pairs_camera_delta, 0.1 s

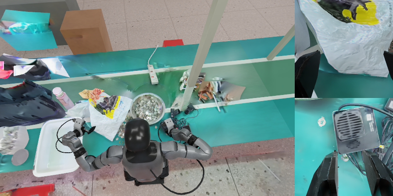R 145 218 1107, -20 -1 98, 91 -37 18, 31. L -382 176 1036, 38 -34 86, 91 32 -28, 80. Camera 1151, -2 -52 -85

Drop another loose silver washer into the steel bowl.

R: position x=+3 y=+8 z=-5 rotation rx=-2.5 ry=+0.5 rz=+0.3 | L: position x=+0 y=+0 z=+0
